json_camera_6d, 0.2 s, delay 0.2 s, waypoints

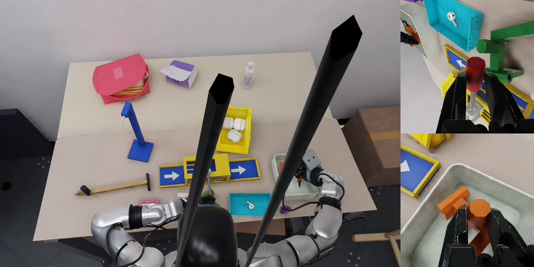R 332 113 1014, -40 -19 89, 83 -48 28, 18. L 34 220 920, 65 6 76, -71 40 58, 18. Camera 1004, 1 -49 -87
{"right": {"position": [0.332, 0.113, 1.014], "rotation": [-0.373, -0.858, -0.353, 0.835, -0.476, 0.275], "gripper": 0.018}, "left": {"position": [0.034, 0.220, 0.920], "rotation": [0.272, 0.912, -0.306, -0.707, 0.405, 0.580], "gripper": 0.018}}

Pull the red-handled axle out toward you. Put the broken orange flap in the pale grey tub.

{"right": {"position": [0.335, 0.116, 1.015], "rotation": [-0.373, -0.868, -0.329, 0.843, -0.464, 0.270], "gripper": 0.006}, "left": {"position": [0.034, 0.220, 0.920], "rotation": [0.272, 0.912, -0.306, -0.706, 0.406, 0.580], "gripper": 0.005}}
